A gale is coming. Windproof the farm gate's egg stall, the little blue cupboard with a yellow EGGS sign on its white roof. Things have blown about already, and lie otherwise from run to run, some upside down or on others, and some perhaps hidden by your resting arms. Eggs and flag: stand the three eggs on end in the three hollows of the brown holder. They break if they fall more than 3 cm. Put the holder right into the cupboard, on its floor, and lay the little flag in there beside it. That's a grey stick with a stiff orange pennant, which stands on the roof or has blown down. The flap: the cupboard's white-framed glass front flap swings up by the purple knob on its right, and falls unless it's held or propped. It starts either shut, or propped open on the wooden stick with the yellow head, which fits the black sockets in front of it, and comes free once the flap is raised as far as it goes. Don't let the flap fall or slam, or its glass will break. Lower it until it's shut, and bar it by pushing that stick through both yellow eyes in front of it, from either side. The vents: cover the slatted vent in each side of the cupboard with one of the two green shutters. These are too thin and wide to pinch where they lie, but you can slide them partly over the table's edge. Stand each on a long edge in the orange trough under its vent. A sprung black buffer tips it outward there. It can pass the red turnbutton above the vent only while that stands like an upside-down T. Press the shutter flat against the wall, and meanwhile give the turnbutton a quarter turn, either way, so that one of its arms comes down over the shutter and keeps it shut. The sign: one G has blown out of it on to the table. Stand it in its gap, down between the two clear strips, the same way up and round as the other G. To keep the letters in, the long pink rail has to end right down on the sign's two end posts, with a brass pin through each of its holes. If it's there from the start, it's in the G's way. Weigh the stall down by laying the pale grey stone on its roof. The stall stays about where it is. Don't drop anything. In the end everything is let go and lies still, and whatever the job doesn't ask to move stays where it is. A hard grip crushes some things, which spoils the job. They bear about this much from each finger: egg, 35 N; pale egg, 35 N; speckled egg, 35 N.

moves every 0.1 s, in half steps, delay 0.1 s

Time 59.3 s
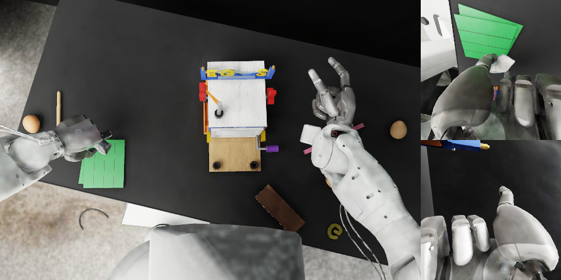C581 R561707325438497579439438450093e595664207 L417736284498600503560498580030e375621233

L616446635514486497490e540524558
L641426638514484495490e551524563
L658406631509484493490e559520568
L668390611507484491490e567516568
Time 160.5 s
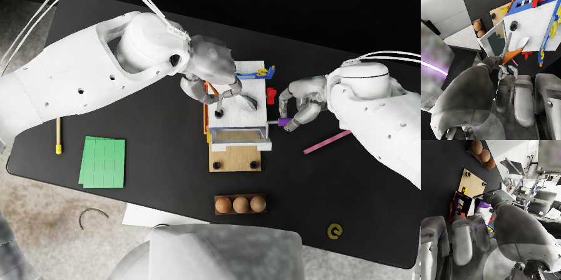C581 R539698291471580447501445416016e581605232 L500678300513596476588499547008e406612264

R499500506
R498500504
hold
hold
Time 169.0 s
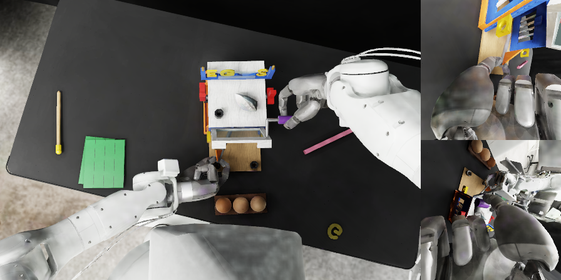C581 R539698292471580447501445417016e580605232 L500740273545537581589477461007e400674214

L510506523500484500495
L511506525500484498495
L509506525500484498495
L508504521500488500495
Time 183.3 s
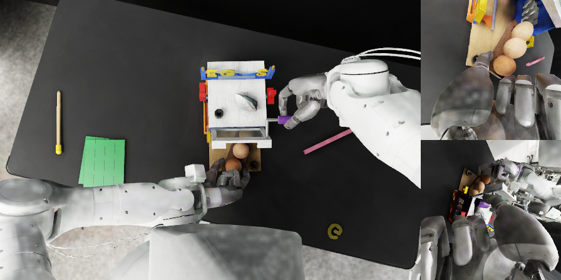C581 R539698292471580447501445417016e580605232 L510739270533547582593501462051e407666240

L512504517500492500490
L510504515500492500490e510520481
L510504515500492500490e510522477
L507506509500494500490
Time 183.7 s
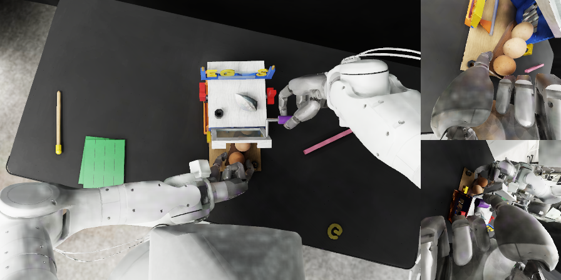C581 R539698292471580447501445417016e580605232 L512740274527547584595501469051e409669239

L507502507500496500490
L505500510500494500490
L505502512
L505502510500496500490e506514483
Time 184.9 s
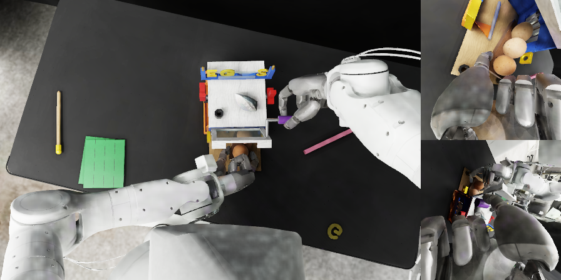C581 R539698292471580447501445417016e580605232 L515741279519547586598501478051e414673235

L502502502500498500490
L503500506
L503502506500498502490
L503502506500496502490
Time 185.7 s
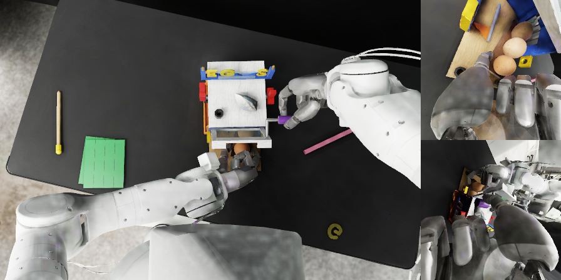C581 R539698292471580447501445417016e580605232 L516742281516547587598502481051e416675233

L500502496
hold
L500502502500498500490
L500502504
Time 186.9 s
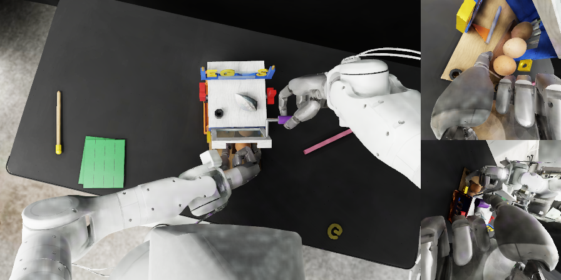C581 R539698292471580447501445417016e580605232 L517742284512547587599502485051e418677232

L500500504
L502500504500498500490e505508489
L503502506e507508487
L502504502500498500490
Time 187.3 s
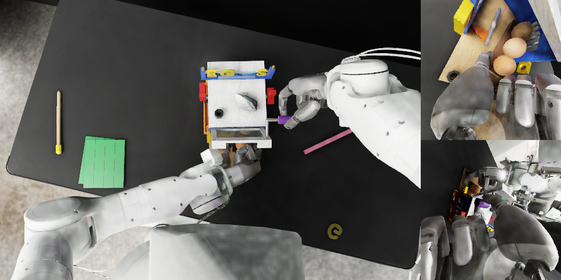C581 R539698292471580447501445417016e580605232 L517742285511547587599502487051e419677231

L502502504500496500490
L503500506
L503500506
L503500506500498500490
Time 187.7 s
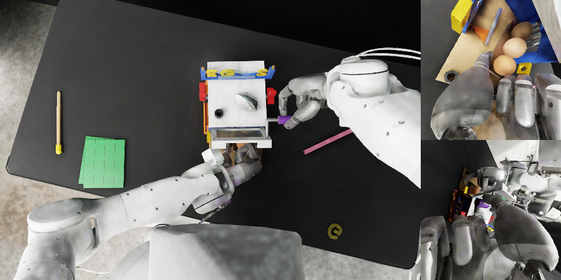C581 R539698292471580447501445417016e580605232 L517743286509547588599501489051e421678231

L503500506500496500490
L503502506
L503502506500498500490
L503502506
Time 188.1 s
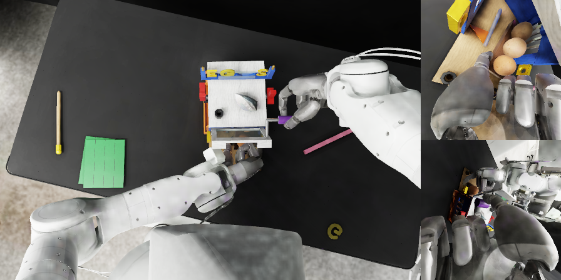C581 R539698292471580447501445417016e580605232 L518743287508547588600502491051e422678231

L503502506500498500490
L503502506
L503502506500496500490
hold
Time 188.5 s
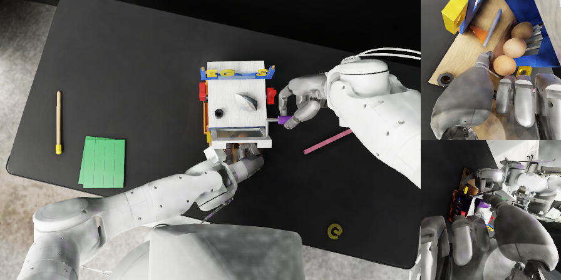C581 R539698292471580447501445417016e580605232 L518744288506548588600502492051e423679231

L500502500
L498506500
L500506500
L502506500
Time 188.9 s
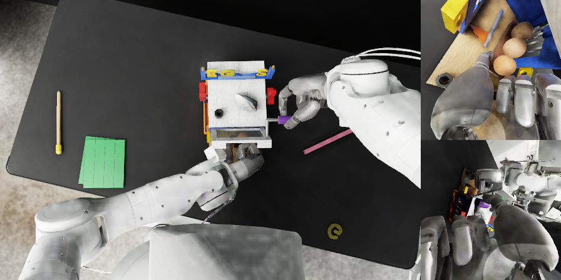C581 R539698292471580447501445417016e580605232 L518745289505548588600502493051e424679231

L502506498
L502506498
L500506500
hold
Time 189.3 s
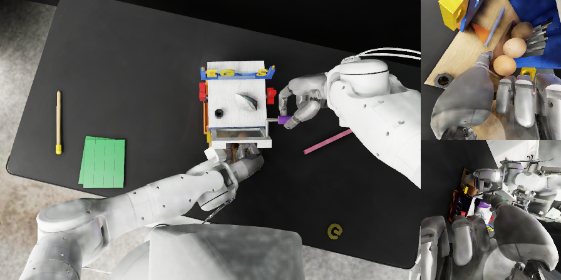C581 R539698292471580447501445417016e580605232 L518746289505548588600502493051e424679230

L502502500
L502504498
L502504498
L500504500
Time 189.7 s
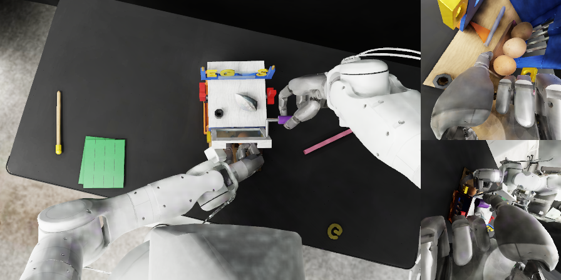C581 R539698292471580447501445417016e580605232 L518747289505547588600501494051e425679230

L500500500
hold
hold
hold
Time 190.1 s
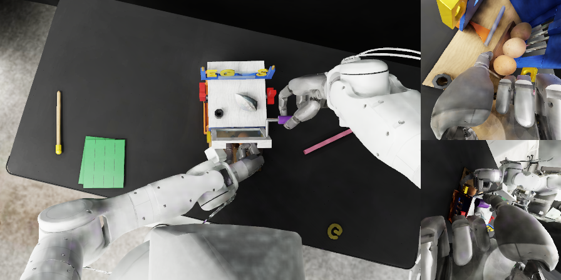C581 R539698292471580447501445417016e580605232 L518747289505547588600501493051e425679230

hold
L500500500500500500517
L500498500500500500517
L501496488500500500511
L500496478
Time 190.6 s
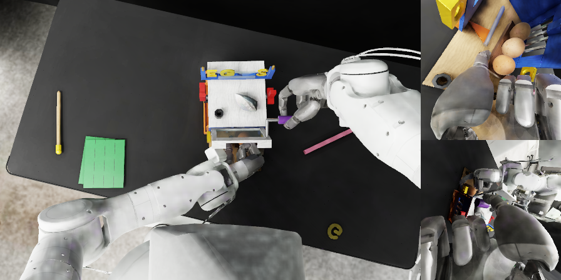C581 R539698292471580447501445417016e580605232 L519746288505547588600501493062e425679230

L500498476
L500498478
L500498480
L500498482
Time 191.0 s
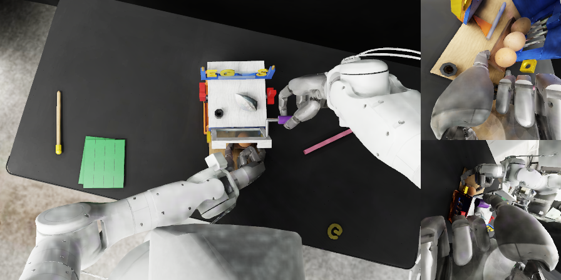C581 R539698292471580447501445417016e580605232 L519745283505547588600501493064e423680229

L500498484
L501498486
L499500488
L499500490496504496491
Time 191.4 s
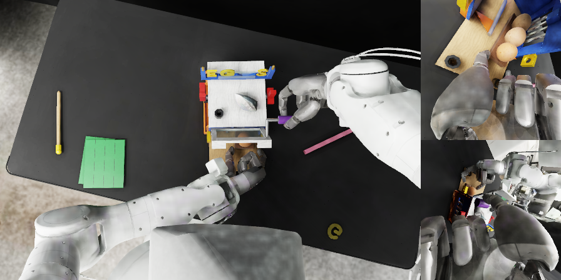C581 R539698292471580447501445417016e580605232 L519745280505547588600501493064e423680227

L501500490493508491491
L499500490493508491500
L499500492493508493500
L499498494493506493500
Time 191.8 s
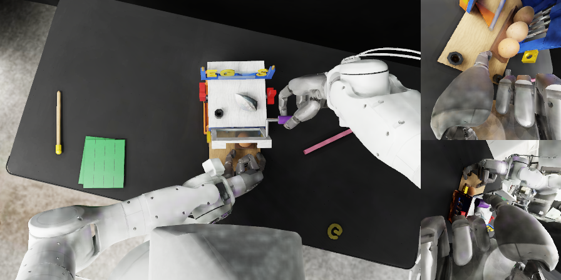C581 R539698292471580447501445417016e580605232 L519745278513551585599495488057e420679227

L499498494495506494500
L499500494495506494500
L499500494493506495500
L499498494495506494500e493502487
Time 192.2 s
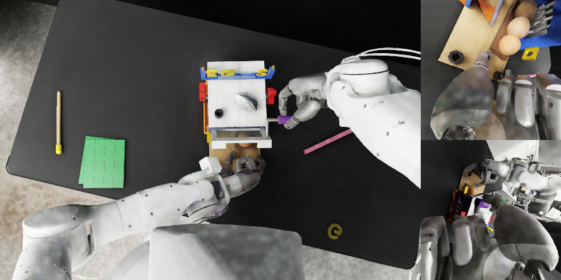C581 R539698292471580447501445417016e580605232 L519745276519554582598490483057e418679227

L500498496497504494500e494504482
L501502492495504494500
L501500494493506495500
L499500494493506495500
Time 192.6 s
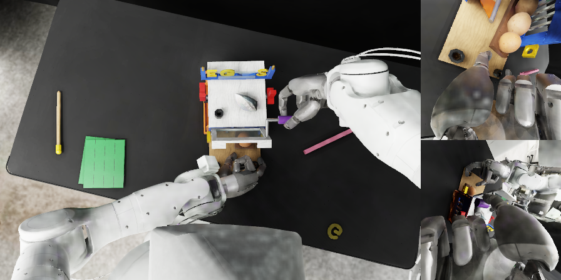C581 R539698292471580447501445417016e580605232 L519745275525556579597485480057e416679226

L499500494495506494500
L499500494495506494500
L500498496495504494500e496504484
Le500508480
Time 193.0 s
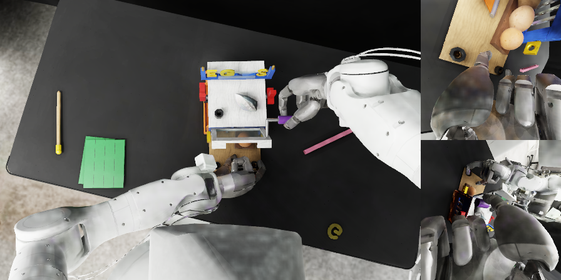C581 R539698292471580447501445417016e580605232 L519745274530558576595481476057e415678226

L499502494498502500460
L500500498500500500460
L500500500500500500479
L500500500500500500493
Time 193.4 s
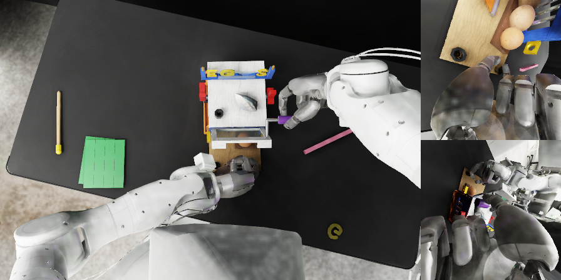C581 R539698292471580447501445417016e580605232 L519745274532558575595479476011e415679224

hold
hold
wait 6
L500502504
L501506508
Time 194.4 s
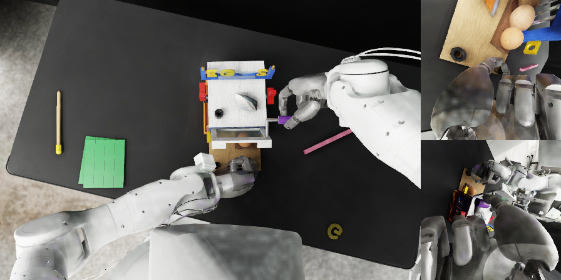C581 R539698292471580447501445417016e580605232 L519745274532558575595480476003e415679224

L501506508
L501506508
L501506508
L501504508e509506489
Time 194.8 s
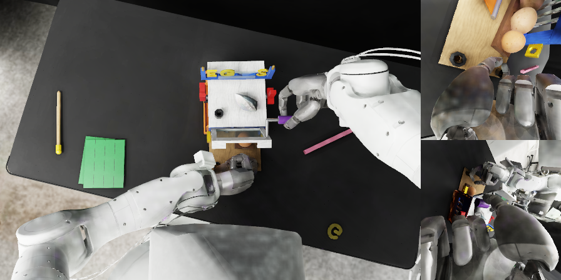C581 R539698292471580447501445417016e580605232 L519746276532558575595480476003e416679224

L501504508e509508489
L502508504
L503506506
L501506508
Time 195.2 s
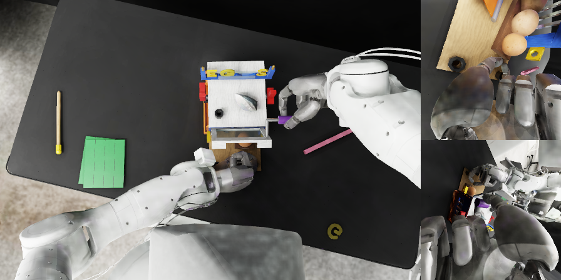C581 R539698292471580447501445417016e580605232 L519748277532558575595480476003e417680223

L501506508
L501504508
L501502510504502500500
L501500510508502501500
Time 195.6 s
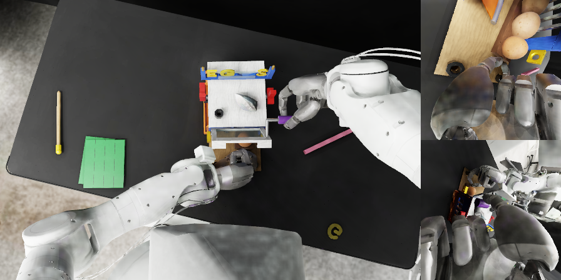C581 R539698292471580447501445417016e580605232 L519749279532558575595480475003e419680224

L501500510508502501500
L501500510506502499500
L501500510506502499500
L499500510506500501500
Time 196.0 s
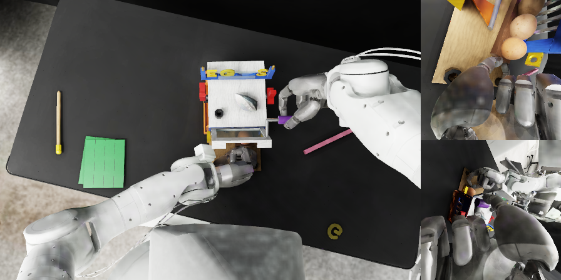C581 R539698292471580447501445417016e580605232 L519749281533554578595481473003e419680225

L499500510506500501500
L501500510508502501500
L501500510508502501500
L499500510506500499500
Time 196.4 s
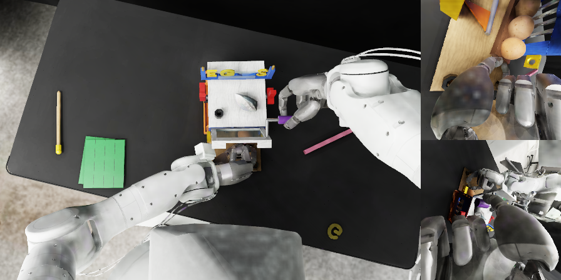C581 R539698292471580447501445417016e580605232 L519749283533549580594483471003e420680226

L499500510506500499500
L499500510506502501500
L499500510506502501500
L499502512508500501500
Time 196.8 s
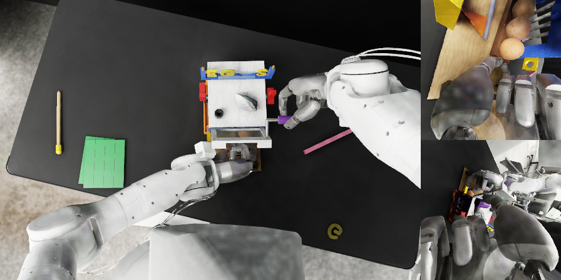C581 R539698292471580447501445417016e580605232 L519748285534546582594485470003e421680227

L499502510508500501500
L499502510
L499502506502500502500
L498502504504500502500
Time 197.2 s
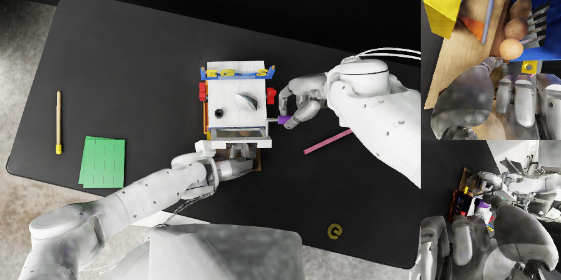C581 R539698292471580447501445417016e580605232 L519748288534542584594486469003e422680228

L499502506506500501500
L499502508
L499502506502500502500
L499502506504502502500
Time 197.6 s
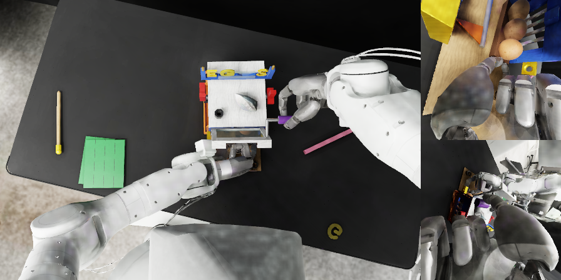C581 R539698292471580447501445417016e580605232 L519748289534539586594488468003e422680228

L499502506
L498502504502500502500
L498502504504500502500
L499502506
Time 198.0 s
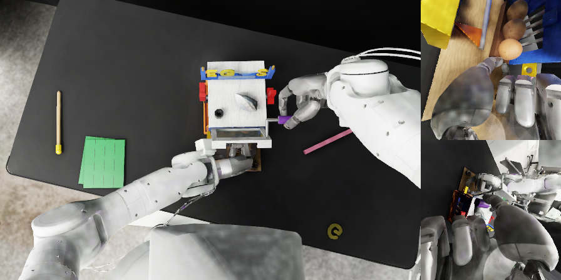C581 R539698292471580447501445417016e580605232 L519748290534537586594489467003e423680229

L499502506504500502500
L498500504
L498500504
L499502506504500500500
